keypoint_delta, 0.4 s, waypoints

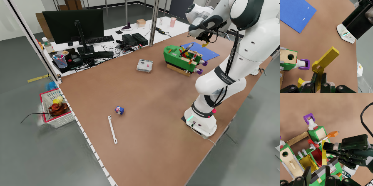R 651 339 1064, -43 87 -25, -75 -50 -43, 28. L 601 416 1014, 74 64 21, 64 -59 -50, 10. Camera 752, 5 74 67, 100 -7 0

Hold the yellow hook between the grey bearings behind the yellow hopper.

R500500500503503501496498498 L504507506492508508504495498
